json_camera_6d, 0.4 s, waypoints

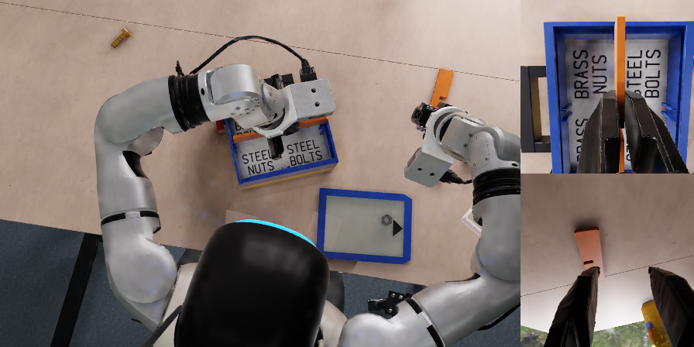R 271 -89 879, 0 -25 97, -93 -36 -10, 37. L 51 -74 846, 38 9 92, 22 96 -19, 5. Camera 920, 0 -18 -98
{"right": {"position": [0.271, -0.089, 0.879], "rotation": [-0.373, 0.899, 0.228, -0.928, -0.360, -0.097], "gripper": 0.037}, "left": {"position": [0.051, -0.074, 0.846], "rotation": [0.898, -0.272, -0.347, 0.218, 0.958, -0.185], "gripper": 0.005}}

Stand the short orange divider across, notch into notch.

{"right": {"position": [0.299, -0.096, 0.888], "rotation": [-0.275, 0.932, 0.235, -0.953, -0.297, 0.064], "gripper": 0.037}, "left": {"position": [0.051, -0.073, 0.845], "rotation": [0.897, -0.272, -0.347, 0.216, 0.958, -0.190], "gripper": 0.000}}
